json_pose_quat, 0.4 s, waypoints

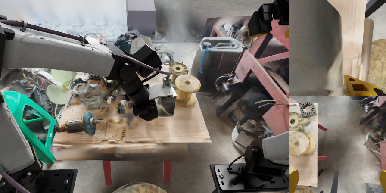R 275 -351 321, 48 1 -88, 1 -100 -1, 94. L 183 -34 87, -6 -45 -89, -99 -10 11, 9. Camera -150 11 551, 67 -3 -75, -4 -100 1
{"right": {"position": [0.275, -0.351, 0.321], "rotation": [0.005, -0.969, -0.001, -0.248], "gripper": 0.094}, "left": {"position": [0.183, -0.034, 0.087], "rotation": [0.194, 0.729, -0.643, 0.131], "gripper": 0.009}}

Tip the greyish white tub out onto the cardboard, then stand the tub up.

{"left": {"position": [0.169, -0.020, 0.093], "rotation": [0.374, 0.652, -0.629, 0.198], "gripper": 0.000}}
